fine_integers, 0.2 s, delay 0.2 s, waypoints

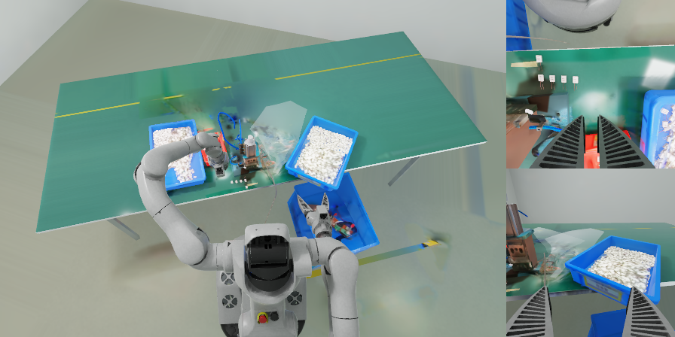R 332 -256 172, 92 1 -38, 2 -100 2, 119. L 549 185 104, 20 -3 -98, -14 99 -6, 19. Camera -187 48 1417, 48 -2 -87, -5 -100 -1
33239,-25583,17233,26067,418,17454,11911,54916,18503,10396,-2136,29343,-652,1918

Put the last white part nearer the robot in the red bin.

33239,-25583,17233,26067,418,17454,11908,50448,13794,10165,-2070,30119,-390,2029
